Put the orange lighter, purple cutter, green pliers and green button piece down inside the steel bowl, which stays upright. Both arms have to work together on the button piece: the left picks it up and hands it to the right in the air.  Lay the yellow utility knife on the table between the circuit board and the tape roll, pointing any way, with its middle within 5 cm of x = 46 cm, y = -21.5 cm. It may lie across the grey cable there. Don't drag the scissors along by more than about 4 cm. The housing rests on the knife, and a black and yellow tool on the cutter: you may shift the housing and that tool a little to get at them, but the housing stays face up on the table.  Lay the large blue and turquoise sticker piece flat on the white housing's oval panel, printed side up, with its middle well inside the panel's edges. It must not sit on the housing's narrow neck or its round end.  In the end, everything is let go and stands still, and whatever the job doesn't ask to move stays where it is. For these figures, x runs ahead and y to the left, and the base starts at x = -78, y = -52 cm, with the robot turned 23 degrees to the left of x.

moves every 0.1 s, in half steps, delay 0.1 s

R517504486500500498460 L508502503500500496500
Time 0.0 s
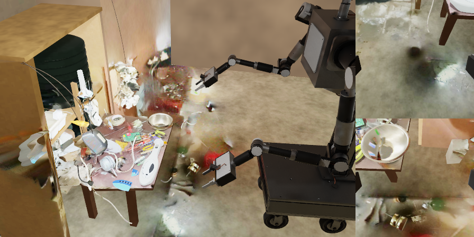C534 R532765732425566507509500600082e678731724 L532778523426567506509501600082e676733506 E500547

R532504475500500496460 L513500515499502494500
R552510457499498494482 L520500520499502492500
R569514443499496494500 L526502522499502490500
R586518430499496492500 L532504525499504486500
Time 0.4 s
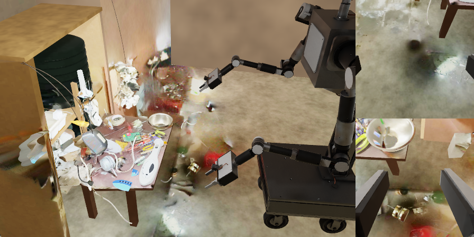C534 R543768723428569506507499600037e685732720 L537780525431572505510502599082e677733506 E500547

R599524421499496488500 L539506527499504484500
R605524414499496488500 L543506530498504482500
R607524414499496488500 L549508534498504480500
R608524412499496488500 L556508537498504478500
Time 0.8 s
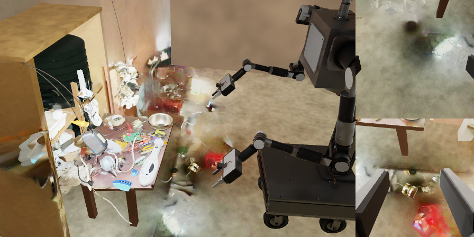C534 R566773705434575503502498600037e702733712 L548782530443582505513503599082e678733507 E500547

R608522412499496490500 L562510539496504476500
R608524412499496488500 L562510541496506476500
R610526412499494486500 L564510540498506474500
R608524412499494488500 L564510540498506474500
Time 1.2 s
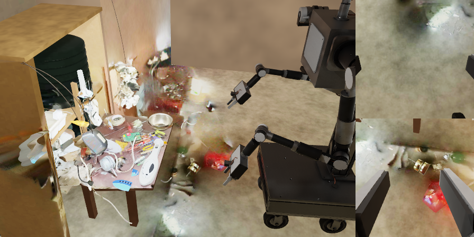C534 R589778685441581500497498600037e720730703 L564787536461592504517503598082e677733510 E500547

R609524414499496488500 L562510541498506474500
R609524414499496488500 L560510539498504476500
R611526414499496488500 L558508537496504476500
R608524412499496488500 L551508535496504478500
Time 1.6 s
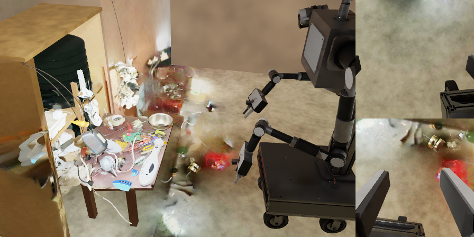C534 R613784666449586498493498600037e736723695 L579790543481598502522502598082e676734515 E500547

R609524414501496488500 L543506534498504482500
R605522416499496488500 L539504529499504484500
R599522419499496488500 L532502525499502486500
R580518434499498490500 L526502522499502490500e488500499
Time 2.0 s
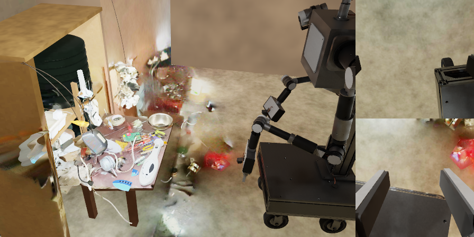C534 R636789648456590496488499599037e748715688 L589792548494600500525501597082e675734518 E500547

R566514448499498492500e523482492 L520500520499502492500e487500491
R549510463499498494500e510494503 L513498515499502494500
R530506473 L509498515502500496500
R513504489 L503498512
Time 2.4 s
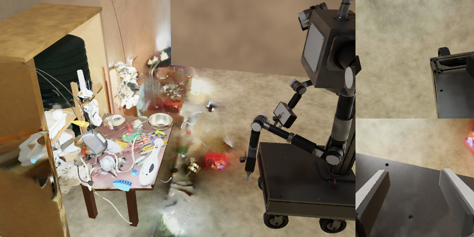C534 R647791638460592494486500599037e753711686 L593793550500600500526500597082e674734518 E500547

L497496506
R496498504 L495496507
R496498504 L495496507
L497494506
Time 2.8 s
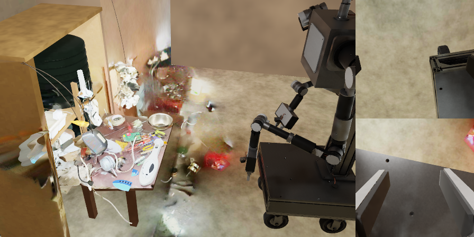C534 R648792638461592494486500599037e754711686 L593793550501600500526500597082e674734518 E500547

L497494506
R496500502 L495496507
L495496507
L495494507
L495494507
L497496506
L497496506
L495494507
L495494507
L495496509
L497496506
L497494506
L495494507
L495496507
L495496507
L495494507
L497494506
L497496508
L495496509
L495494507
L495494507 B505500500
L495496507 B510500500
L497496506 B515499500
L497494506 B518499500
L495494507 B519499500
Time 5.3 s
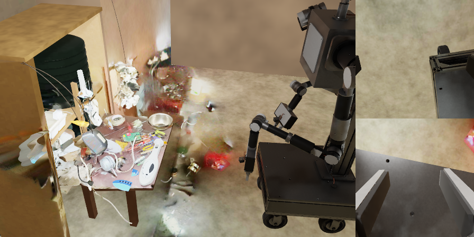C534 R646791638461592494486500599037e752711686 L591793551501600500526500597082e672734518 E500547

L495496507 B519499500
L495496507 B520499500
L495496507 B520498500
L497496506 B520498500
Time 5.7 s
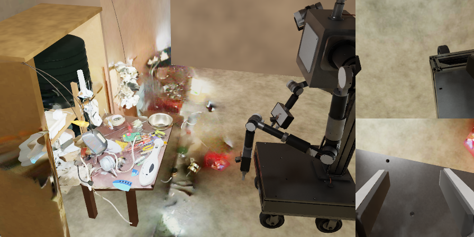C534 R641791638461592494486500599037e747711686 L586793551501600500526500597082e667734519 E500547

L497494506 B520498500
L495494507 B519498500
L495496507 B519498500
L495496509 B519498500
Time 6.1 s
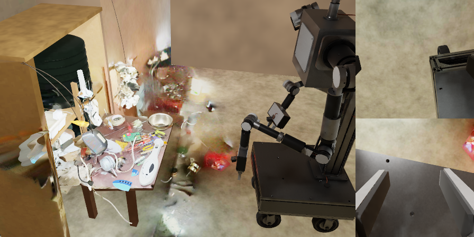C534 R636791639461592494486500599037e742711687 L581793552501600500526500597082e662734519 E500547

L495494509 B519498500
L495494507 B519498500
L495496507 B519498500
L497496506 B520498500
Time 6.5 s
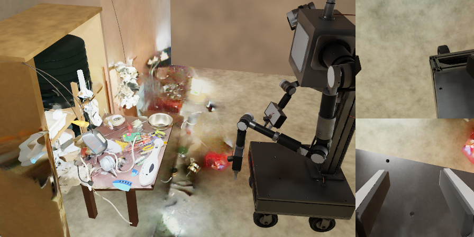C534 R631791640461592494486500599037e737711688 L576793552501600500526500597082e657734520 E500547

L497494506 B520498500
L495494507 B520498500
L495496507 B520498500
L495496507 B519498500
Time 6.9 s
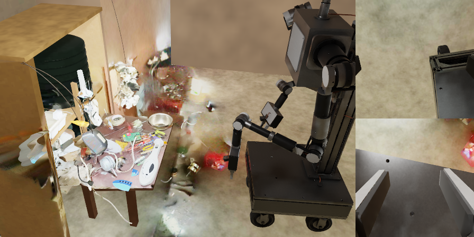C534 R626791641461592494486500599037e732711688 L571793553501600500526500597082e652734521 E500547

L497494506 B519498500
L497494506 B519498500
L495496507 B519498500
L495496507 B519499500
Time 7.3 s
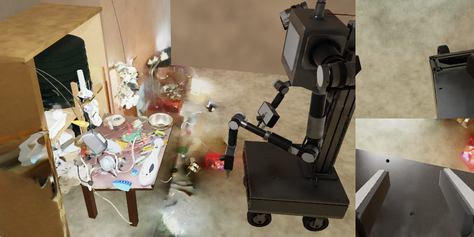C534 R621791641461592494486500599037e727711689 L567793554501600500526500597082e647734522 E500547

L495494507 B519499500
L495494509 B520499500
L495496509 B520498500
L497496506 B520498500
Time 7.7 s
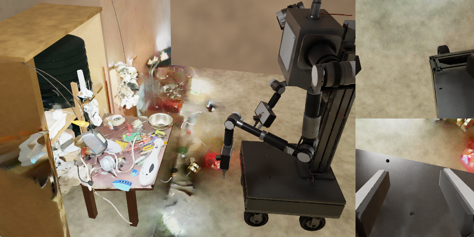C534 R616791642461592494486500599037e723711690 L562793554501600500526500597082e642734522 E500547

L497494506 B519498500
L497494506 B519498500
L495496507 B519498500
L495496507 B519498500
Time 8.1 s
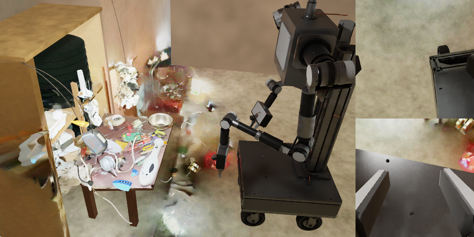C534 R612791643461592494486500599037e718711690 L557793555501600500526500597082e638734523 E500547

L495496507 B520498500
L495494507 B520498500
L497494506 B520498500
L497496506 B519498500
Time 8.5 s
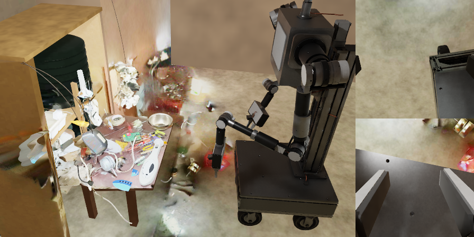C534 R607791643461592494486500599037e713711691 L552793556501600500526500597082e633734524 E500547

L495496507 B519498500
L495494507 B519498500
L495494507 B519498500
L497496506 B520498500
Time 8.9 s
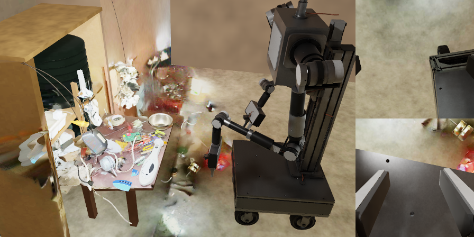C534 R602791644461592494486500599037e708711692 L547793557501600500526500597082e628734524 E500547

L497496506 B520498500
L495496509 B520498500
L495494507 B519498500
L495494507 B519498500
